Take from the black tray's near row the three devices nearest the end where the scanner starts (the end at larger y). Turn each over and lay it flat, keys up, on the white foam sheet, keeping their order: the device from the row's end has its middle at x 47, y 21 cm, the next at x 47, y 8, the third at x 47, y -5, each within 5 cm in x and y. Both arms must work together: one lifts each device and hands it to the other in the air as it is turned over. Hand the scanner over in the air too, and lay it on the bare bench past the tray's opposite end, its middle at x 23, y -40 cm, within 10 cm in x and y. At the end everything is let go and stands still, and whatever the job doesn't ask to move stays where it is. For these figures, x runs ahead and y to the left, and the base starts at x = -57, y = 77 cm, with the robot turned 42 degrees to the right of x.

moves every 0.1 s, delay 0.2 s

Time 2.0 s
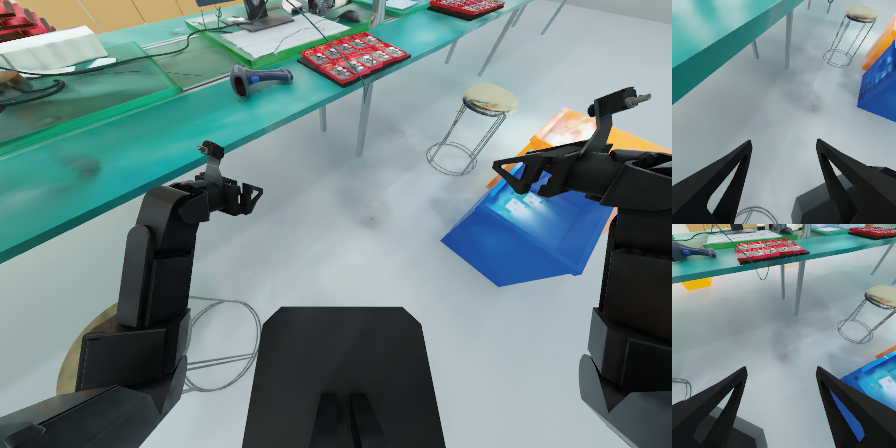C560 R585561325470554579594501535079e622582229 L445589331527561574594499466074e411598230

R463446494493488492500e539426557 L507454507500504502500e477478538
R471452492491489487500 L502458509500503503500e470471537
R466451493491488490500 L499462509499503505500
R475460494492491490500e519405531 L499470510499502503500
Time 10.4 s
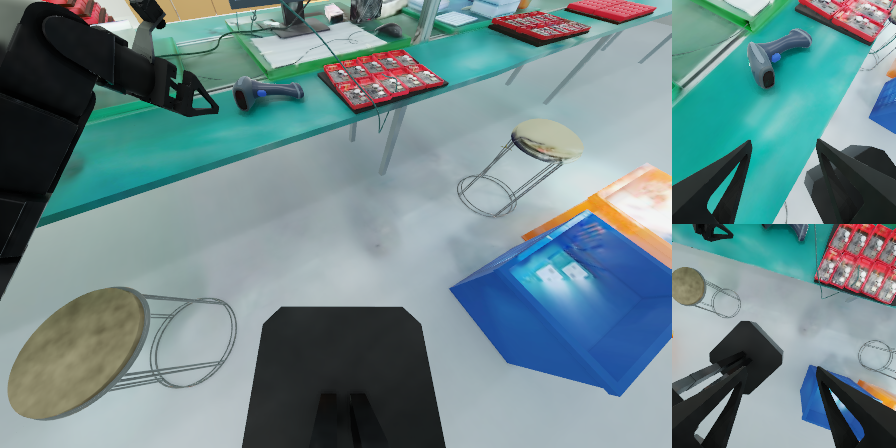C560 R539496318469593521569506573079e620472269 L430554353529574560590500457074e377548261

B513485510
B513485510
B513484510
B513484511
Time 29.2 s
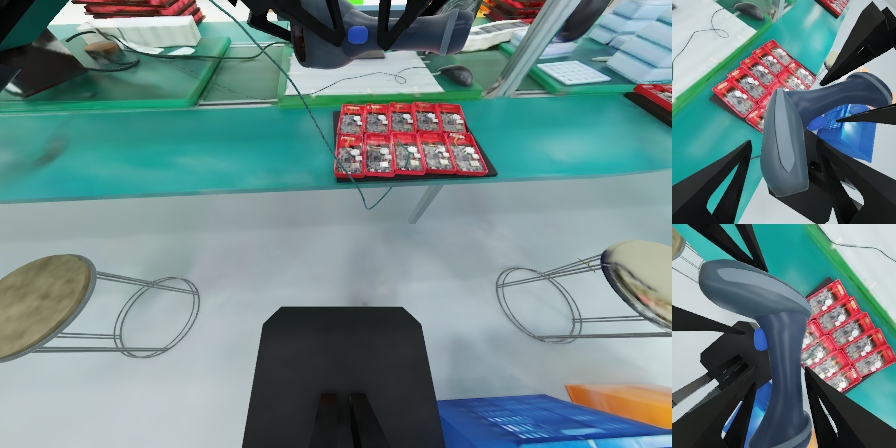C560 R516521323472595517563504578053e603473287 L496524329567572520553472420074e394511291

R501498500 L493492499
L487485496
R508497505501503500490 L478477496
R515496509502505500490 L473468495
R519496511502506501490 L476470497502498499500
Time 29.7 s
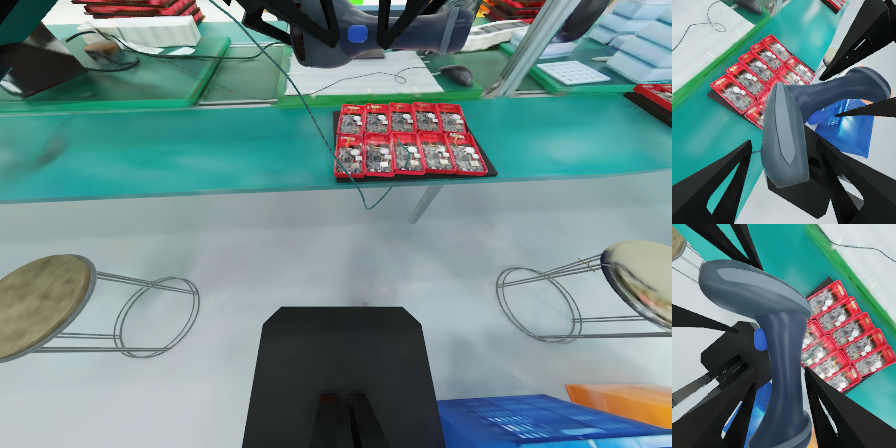C560 R516521323473595517563504578053e603473286 L493521327566573517553471420074e393510289

R529496516504510501490 L491487500500496501506
R536497519505513500490 L505503501498495504506
R539497518504513499490 L512511499497496505500e510484507
R539499517505513500490 L516514497497498506500e513482509
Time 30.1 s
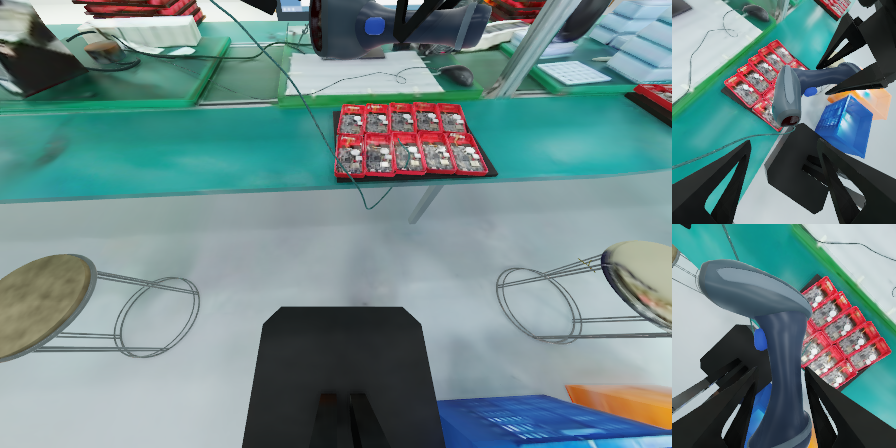C560 R525520327474594522571503570053e608475283 L486515328564573521559470425079e390506286

R539502515505513500490 L515515496496498507500
R540505513504513500490 L515514497496497506500
R539507511504512499490 L516514497497497506500
R538509510505512499490 L515512497498497506500
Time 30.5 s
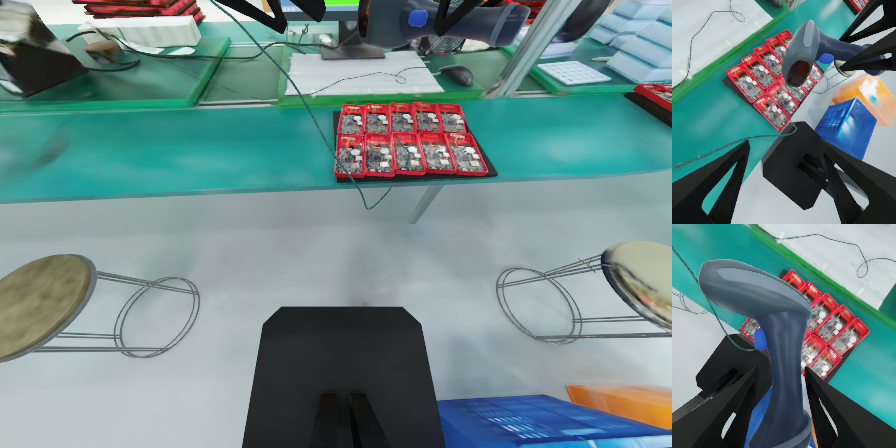C560 R539522333478593531582501557053e615477277 L491521329557579520566470431079e394502289

R538510510505512500490 L515512497497497506500
R525506505502507500490 L511507496499500504500e512487506
R526508505502507499490 L511508497499500504500e512487506
R531511508503510499490e511503487 L509510499497496506500
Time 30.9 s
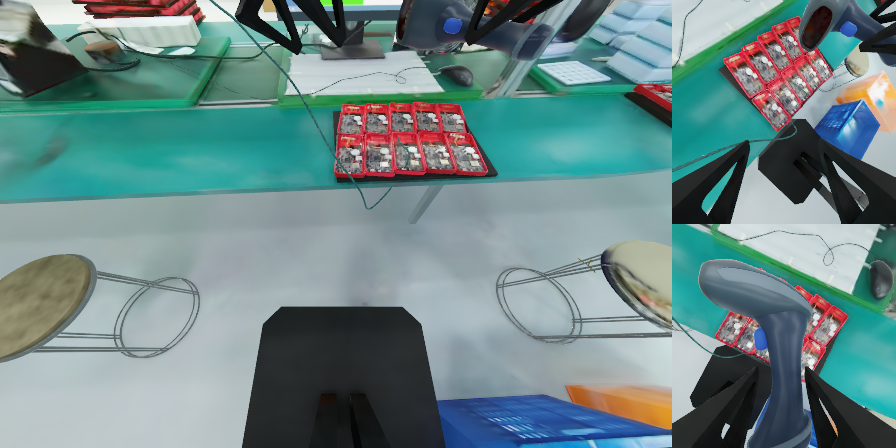C560 R552525337482591538589499545053e621480272 L496525329551584519571471436079e401499294

R540515509503513500490e515508484 L514513499496496506500
R528509504502508500490 L511508498498499504500
R525506505503507500490 L509507500498498504500
R531511507503510499490 L509509502497496505500
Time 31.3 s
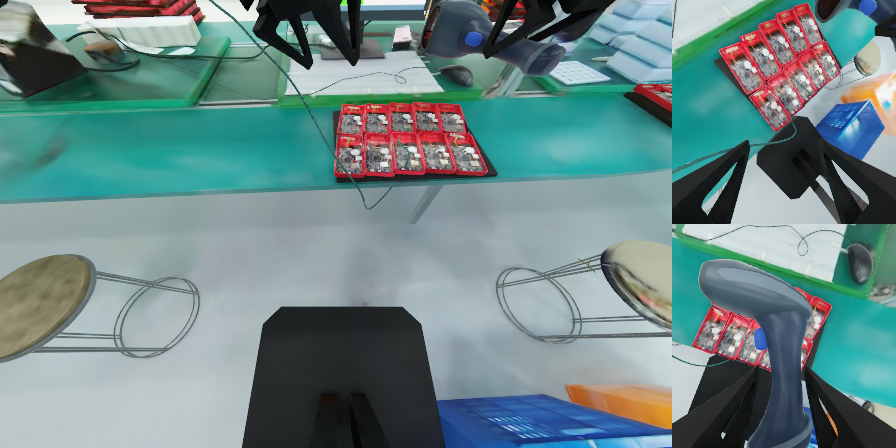C560 R562529340487590542594498533053e625482269 L500530328545588518576473440079e406496297

R540515509503513499490 L515512501497497506500
R528513505501508500490 L510507500498498504500
R526513505501508500490 L509507500498498504500
R533513509503511499490 L509509501497496504500
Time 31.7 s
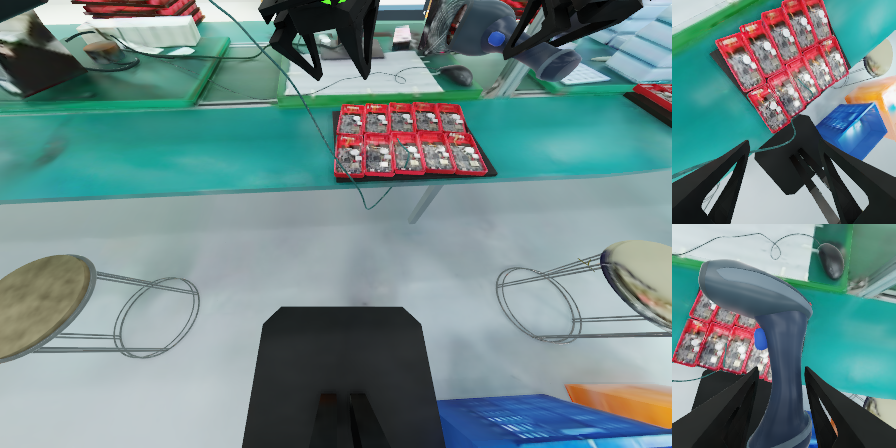C560 R572532342492588547598497522053e629485265 L503534329539591516580475446079e412495300

R542516510503513499490 L513513500496496505500
R531514506501509500490 L509508499497498504500
R530512506501509500490e509514494 L508509500497498504500
R534512509503511500490 L509511501497495505500
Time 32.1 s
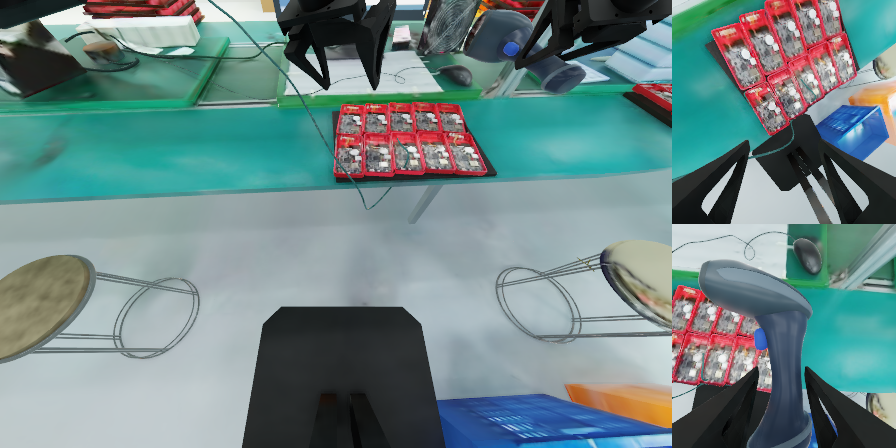C560 R583536345498586550599497510053e632488263 L506537329533593514584478451079e419494303

R541515509503514501490 L512513499496495506500
R530508506502509500490 L509508498497499504500
R529509506502508500490 L506507499498498503500
R535513508503511499490 L504510499497495504500
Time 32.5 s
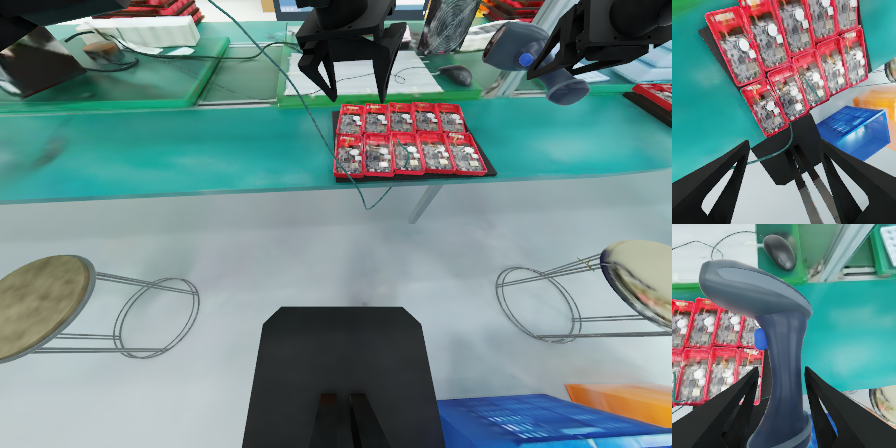C560 R593540347504585553600497497053e634492261 L509542329527596511588481457079e425493306

R544517508502514499490 L508514496496496506500
R531512505501509499490 L506510496497498504500
R530512505502509500490 L504510496497498504500
R535514507503511499490 L502512495496496505500
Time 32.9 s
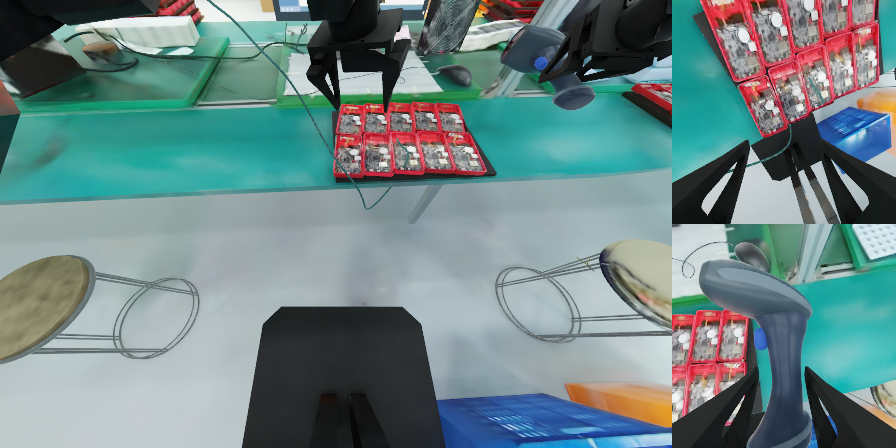C560 R603543350510583555599498485053e636495260 L511545329521597509591484463079e430493307

R543519506501513500490 L505515494495496506500
R541521506501512500490e506516497 L504516492495496506500
R539524505502511500490e505517497 L501517492495495506500
R533522504502509500490 L500516491495496505500
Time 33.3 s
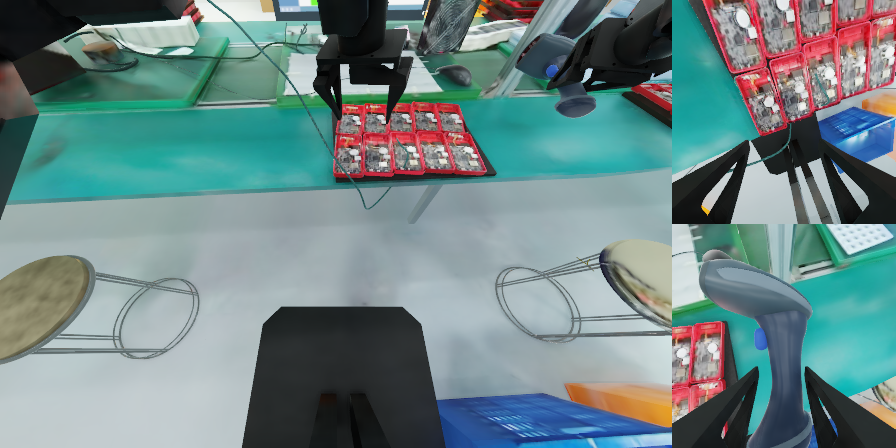C560 R614549354517581556596499472053e637498260 L511549328514599506595489471079e435493309

R530522502501507500490 L498518489495496505500
R528524503502506500490 L496519488495496506500
R524525500500505501490 L496517489495497505500
R521524498499503500490 L497516490496498504500
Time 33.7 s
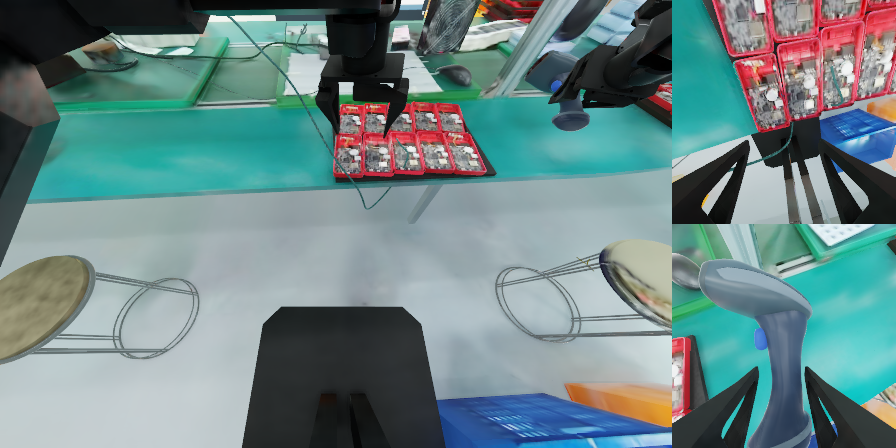C560 R624558356522579557594500465053e638503260 L510555325507600501598494479079e438495310

R517519499 L497515491497499503500
R514519498 L497515490497500503500
R513517497 L498513490497500502500
R512510498 L500510492
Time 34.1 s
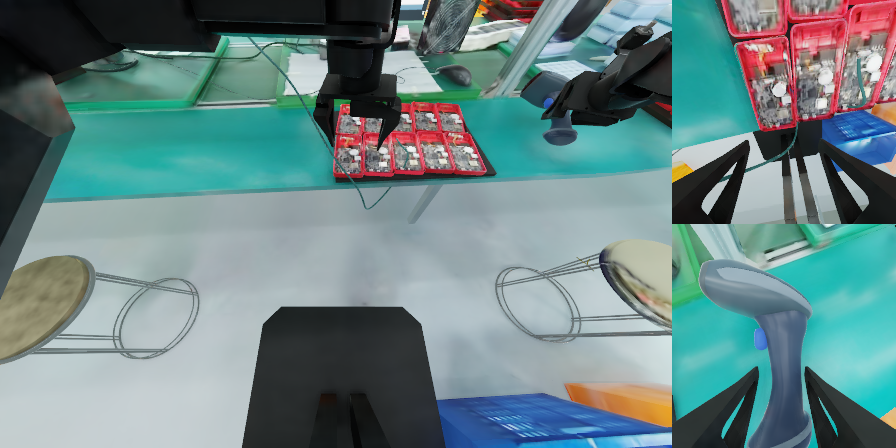C560 R628567356522580556593500464053e638506260 L508559323503600497599497483079e440497311

R511508498 L500510492498501502500
R510507498 L499510493
R509508497 L499511493
R508508497 L498511493
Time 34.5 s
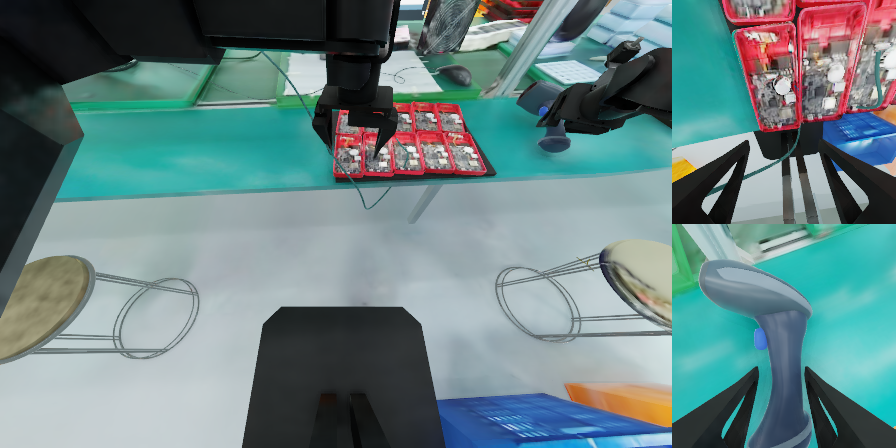C560 R629570356522580556593500464053e638507261 L507562322501600496599498485079e440499311

R508508498 L497511493498500501500
R508508498 L496511494
R508506498e502507497 L498508495
R508506497e502507497 L499505496
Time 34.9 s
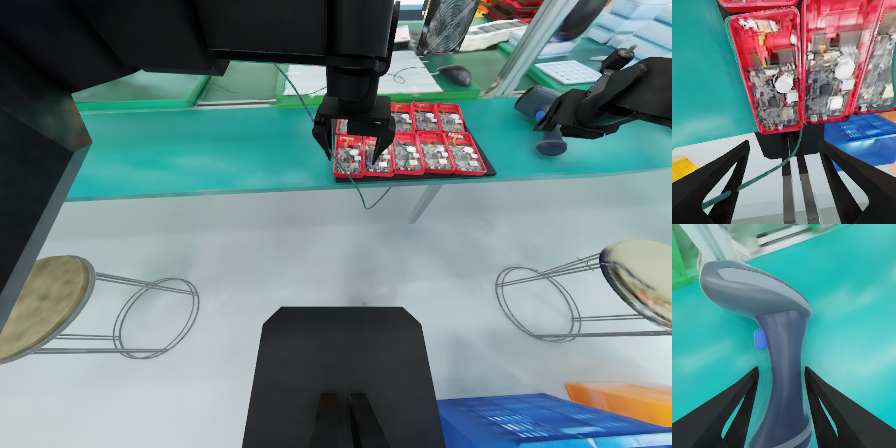C560 R630572357522579557593500464053e638508261 L507565321501600495599498485079e440501312

R508505497 L500503497
R508505496 L499503497
R508505496 L499502497
R508505496 L499503497
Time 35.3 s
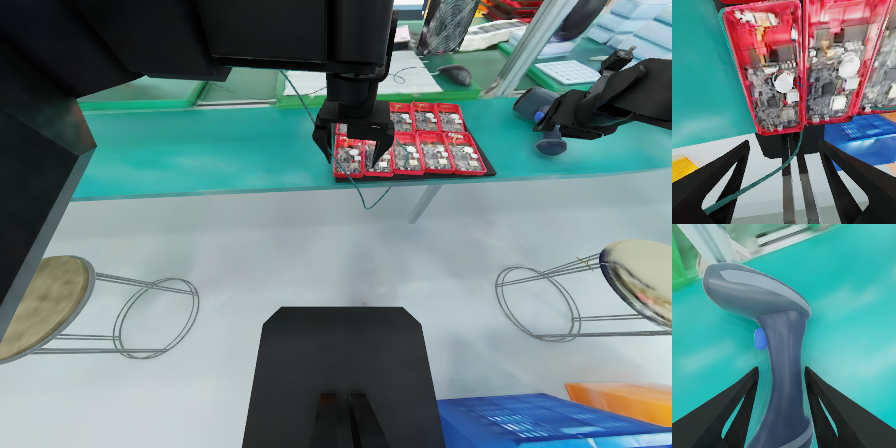C560 R630572357521579557593501463053e638510261 L507565320501600494599498485079e440502312

R507504496 L500502497
R507503497 L500502498
R506503497
R505503497
R504503498
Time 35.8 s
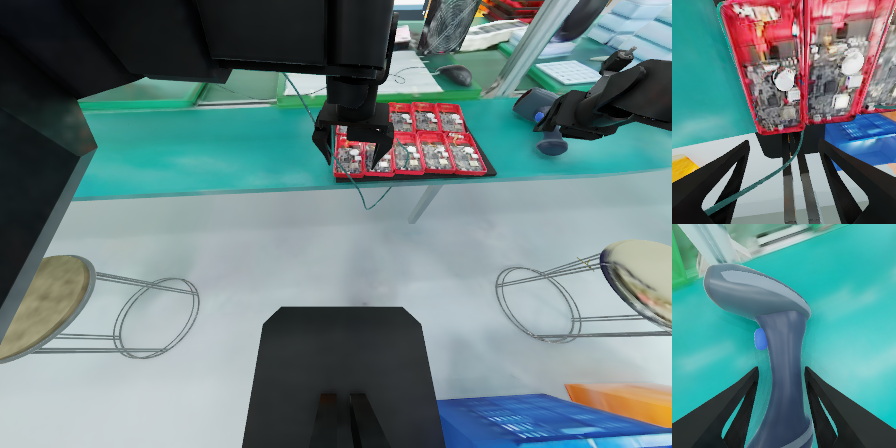C560 R630572357522579557593501464052e638510261 L507566320500600494599499484079e440502312

R503503498
R503503498
R502503498
R502502499499501499532 L498508501500501501500
R502503499499501499532 L497515502
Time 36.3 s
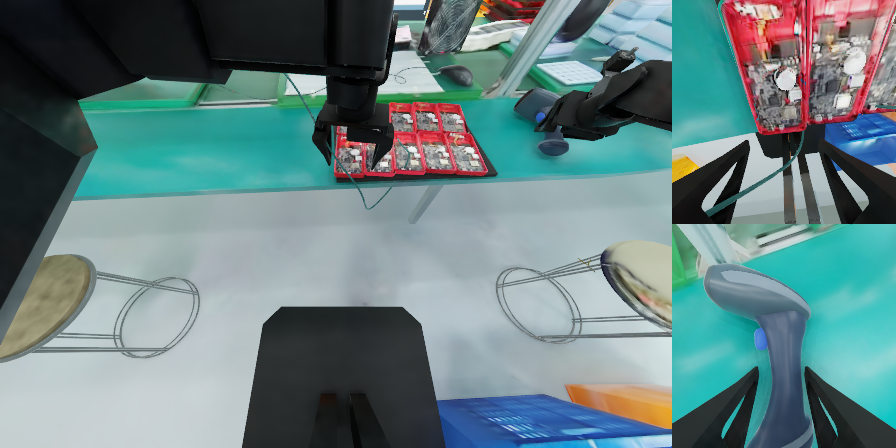C560 R631572357522579557593501463052e638510260 L507566320500600494599499484079e440503312

R501502499500500500528 L497518502
R497499500500499500508 L499516502
R497498501 L500509503
R494498502 L500504503
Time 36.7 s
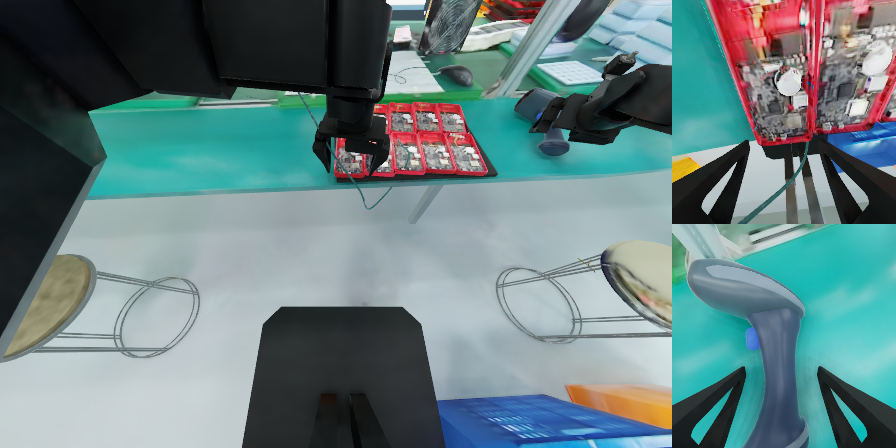C560 R633574356524579556592500461083e639510260 L506572320499600494598500482079e440506313

R495497502 L498500504
R495498502 L497500504
R496499502 L492500504
R496498502 L488499504
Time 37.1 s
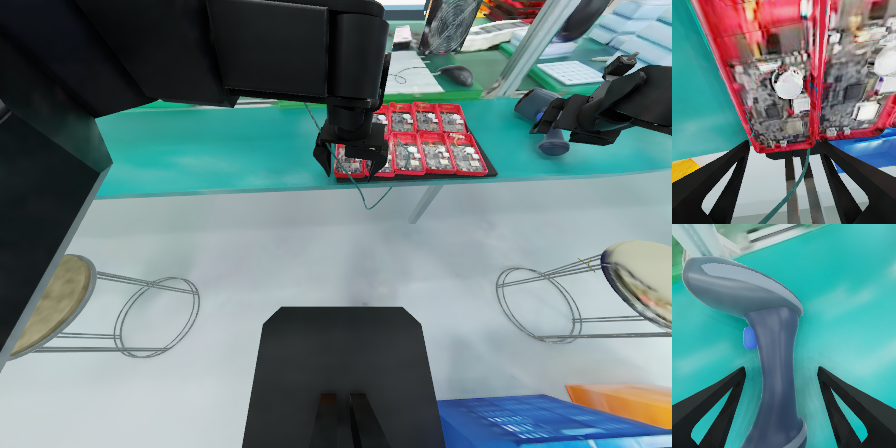C560 R633574355524579556592499461083e639510260 L506574319499600493598500482079e440507313

R498498501 L486499504
R498498501 L487499504
R499498501 L492498503501500500495
R499499501 L495498504501501500495
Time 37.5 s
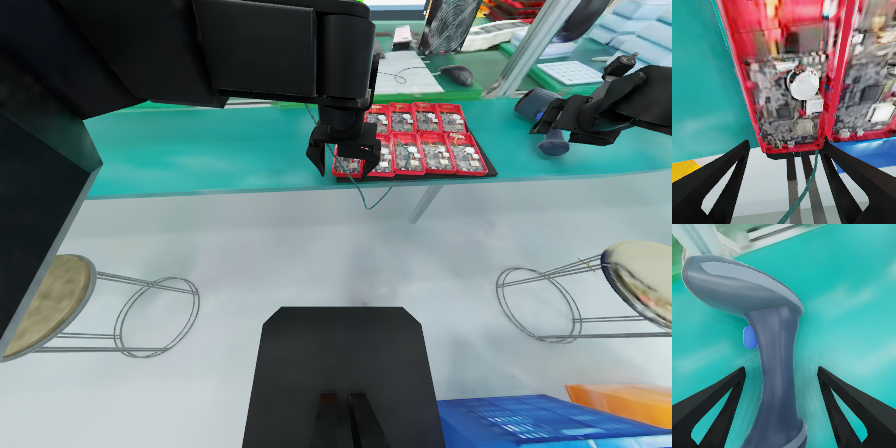C560 R633574355524580556592499461083e639510260 L502574320499600493599500483079e437507312

L499497508
L499497512
L502497516
L505496518502497500500
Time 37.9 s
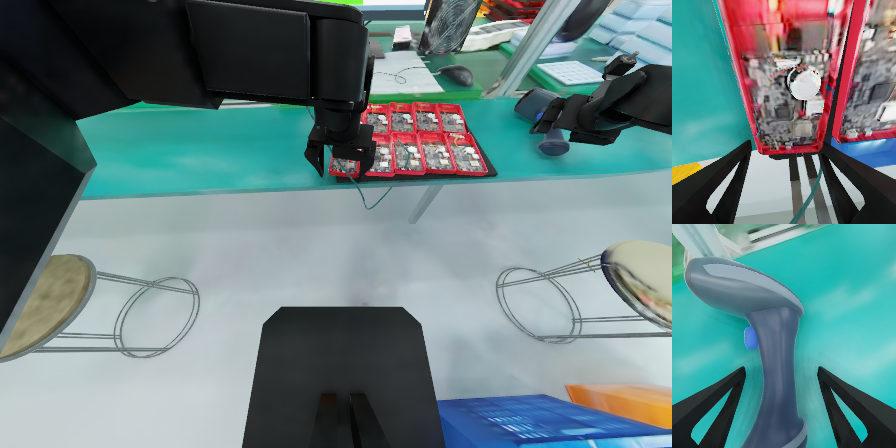C560 R633574356524579556592499461083e639510260 L502575320499600492598499480075e436507312

L504496516502497500500
L504496511
R497491496 L503496506502499500465
R495483491 L503496503502499500465
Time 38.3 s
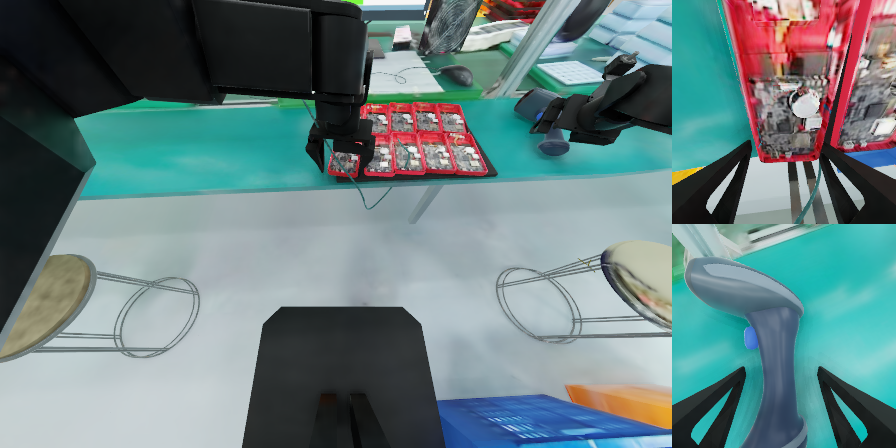C560 R633574356524579556592499461083e639510260 L502575324500600492598499482075e436507312

R488471487502499503500 L505484503502499500477
R487467482503499505500 L508472503502500500477
R483467483504497508510 L518461509502501499478
R475467488505496511510 L527459514503500498490
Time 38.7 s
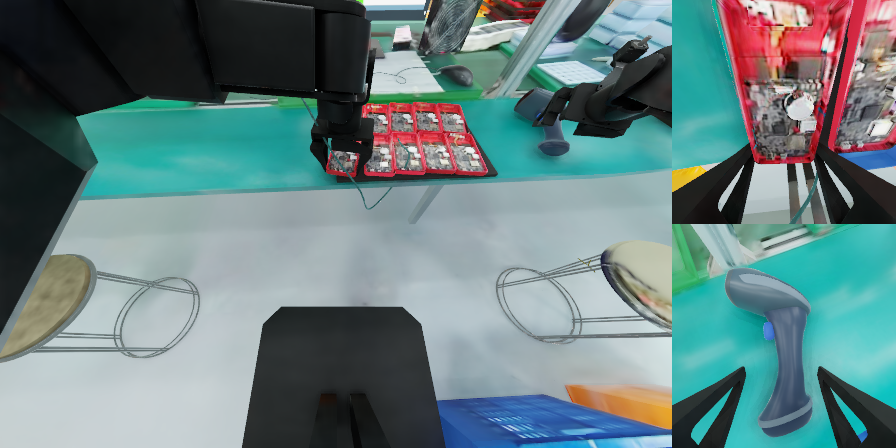C560 R627565352521580557593502463083e640508256 L503572324499600492599500483063e439504312

R469471493506495514506 L531464517504499495490
R466474496507494516500 L531467514503499492490
R469477497507494515500 L526472511503498489490
R471479497506494515500 L523475509504499487490
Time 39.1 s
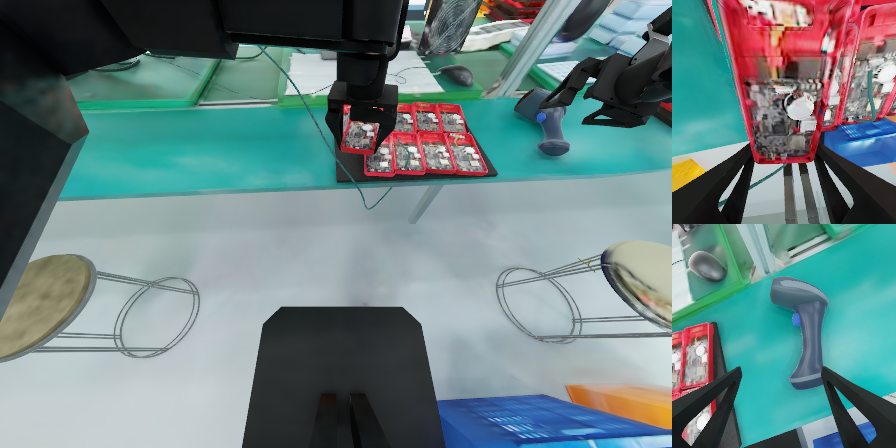C560 R614554349501578563593522471092e642506250 L513560328503600495598496482063e444497311

R481486497504496511500 L516483504503500490490
R482487497505497510500e503510492 L511490501502499488490
R476488496505496514500e504512492 L511491500504499485490
R480493495503496511500 L509492496502500487490
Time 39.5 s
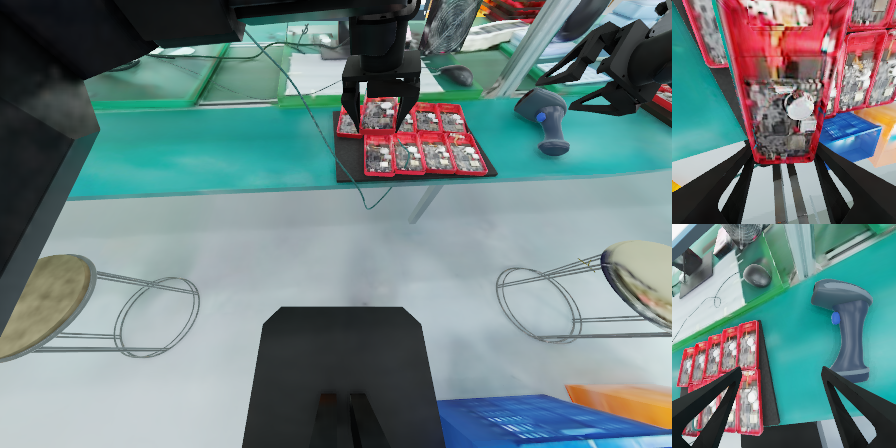C560 R603546349483571569590539481092e643507248 L520554330517599500597483482063e443500312

R481493494503497511500 L506491498503500487490
R474490493505496515500 L509488500505500483490
R483496493503496509500 L506491498502500487490
R483499491502496510500e503513493 L505492498503500487490
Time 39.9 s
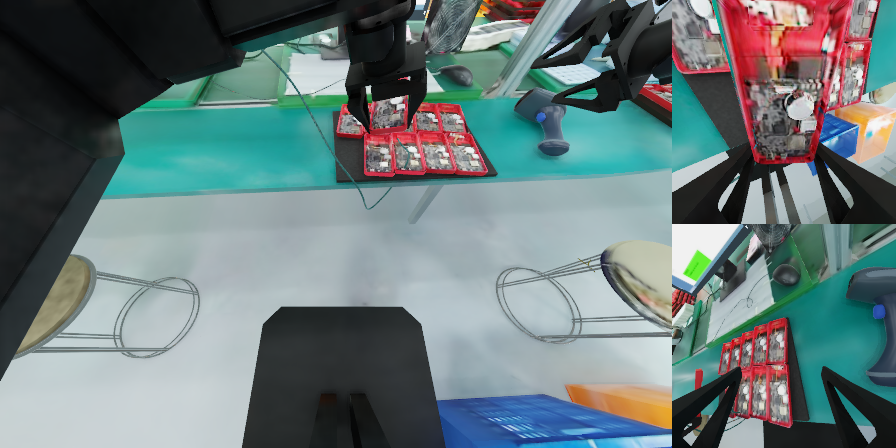C560 R591541348465561571582557492092e643511246 L525552329536593505592465480063e439511313

R476497490504496515500e504525493 L509487500506500483490
R482501490502497511500 L505490498503500487490
R480501489503496510500 L504493499502499488490
R473497488506494514500 L507486501505499484490
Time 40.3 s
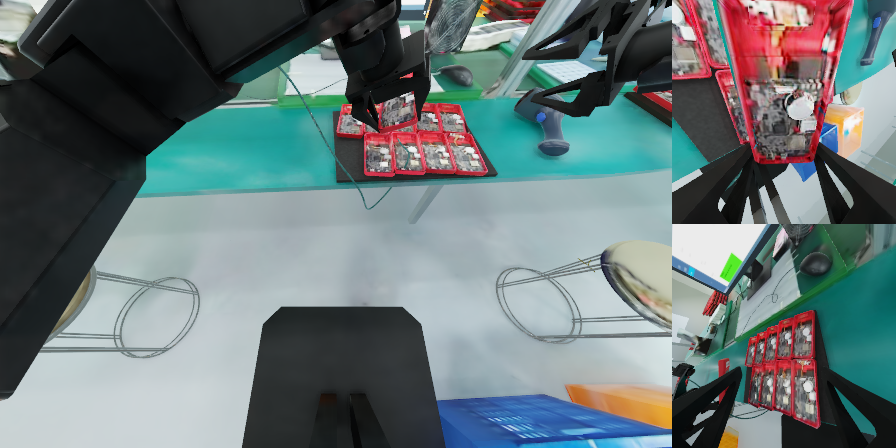C560 R582541345452552571573569499092e644518245 L527551327551585507585451479063e434523312

R476505488502495511500 L504488499503500487490
R472504489503494512500e496540501 L502492498503500488490e494531494
R469495488506494515500e493547500 L504486501506499483490
R476504490502495511500 L503489496502500487490
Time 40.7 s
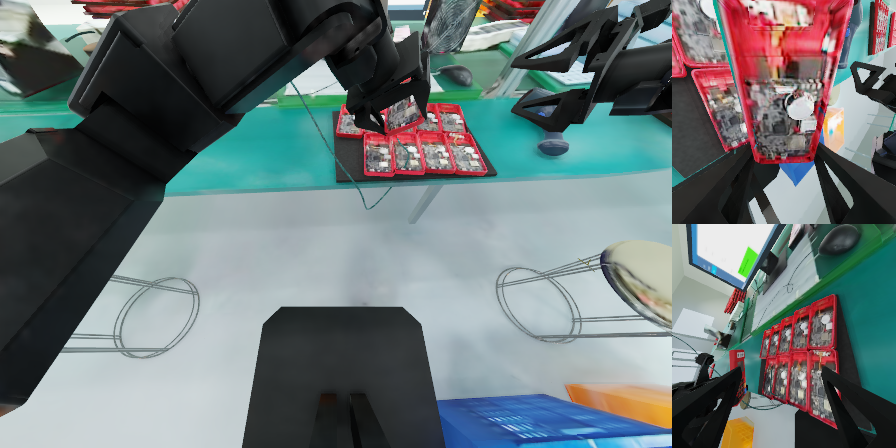C560 R574539341441538571561579509092e644530243 L530548328565575513576439476063e432535310

R474503489503495511500 L501491495502500488490
R473495489507495515500e489541499 L501482500506499484490
R477504489502495512500e488542499 L499488498503500487490
R473507488502494512500 L498492498503499488490
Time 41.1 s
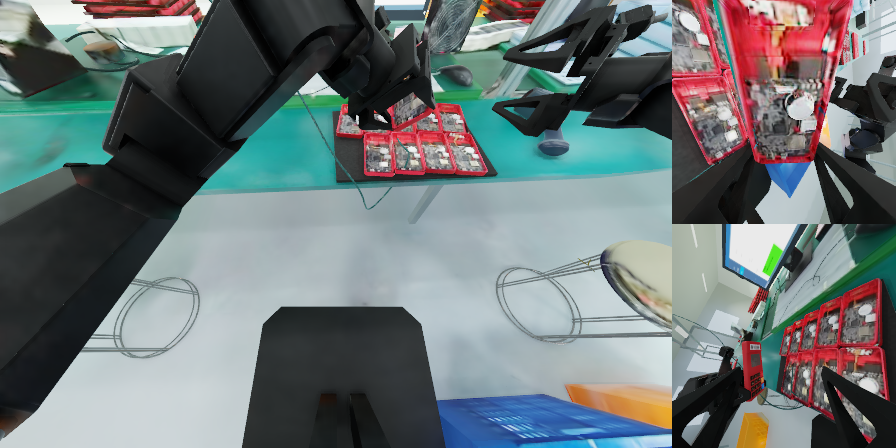C560 R564537337431521569546587519092e641543243 L532544326579559516561426472063e431547307

R473498488506495514500 L499483501506498484490
R482503490503497510500e480543499 L497487499503499488490
R478503490502495512500e471554501 L498491498502499488490
R477492491505495517500 L499483500506499484490
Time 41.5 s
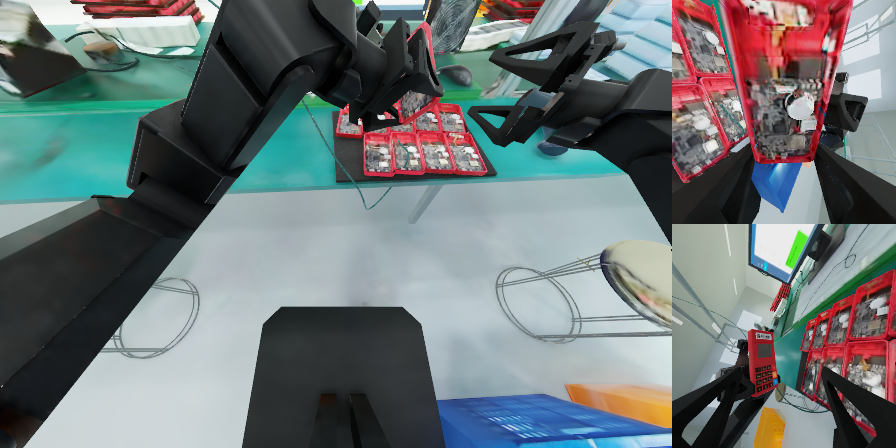C560 R553540333423508563531591526092e635558244 L533542324588545518548418471063e430558302

R484497493503496511500 L498489498503499488490
R489499495502496509500e472536500 L499492498502499490490
R489495496503496510500e465541502 L499485500504499487490
R486492497502497515500 L498487500504499488490
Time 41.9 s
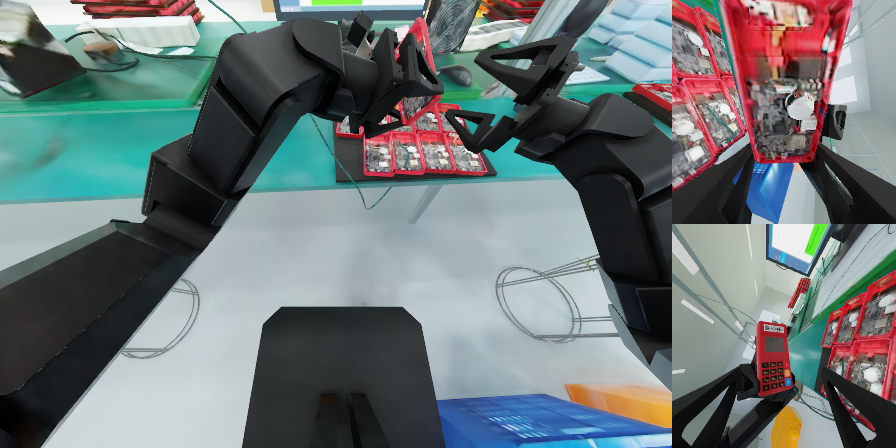C560 R546536330418493557516593534092e625574246 L533539324593529521535412466063e430567297

R494499498501499507500 L499494499502499493490
R500498500501499505500e477521500 L500491499502500493490
R500497501501499506500e471525501 L500488499503500492490
R498494502500499509500 L500491500502499493490
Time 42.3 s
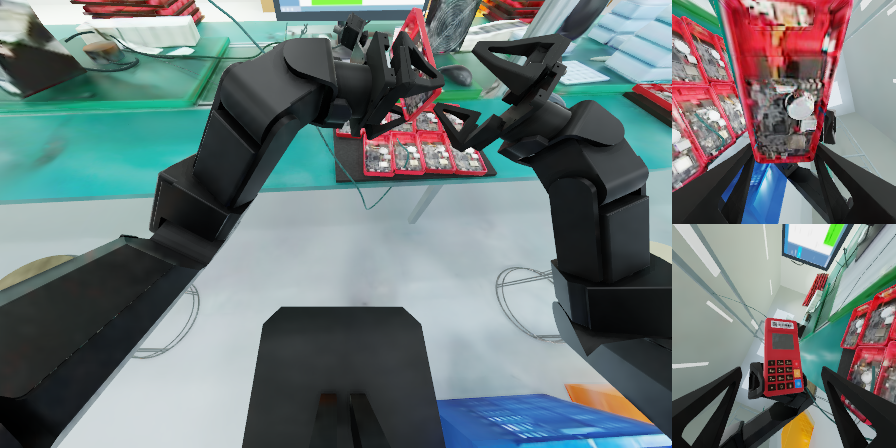C560 R542533328417481552503592538092e615584247 L532536323596517522524410463063e430573293

R499499501500499505500 L500491500502499493490
R501498502500499505500e474518501 L500490500502500493490
R501497503500499506500e467522503 L500491500502500493490
R500494504501500508500 L499492502502499495490
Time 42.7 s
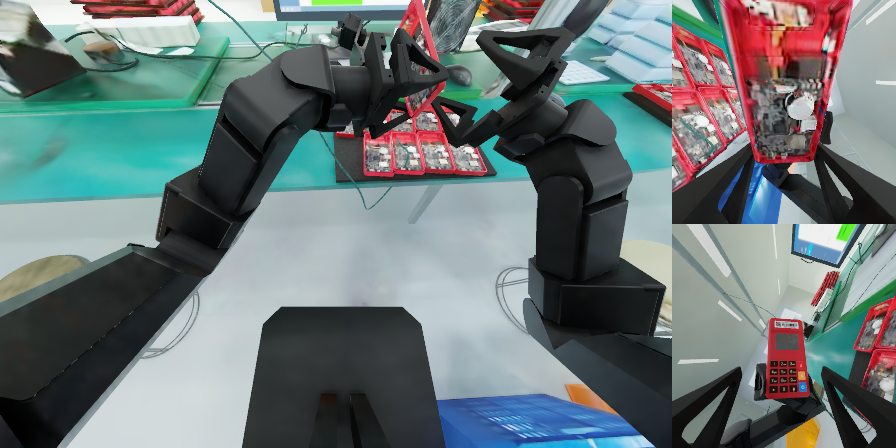C560 R540531327417474549495591541092e607590249 L533535322597508522517409461063e431576290

R503501504499501503500 L499494503500499497490
R506503505e495503499 L499494503
R506503504e496503498 L499494503
R505502504 L499495503
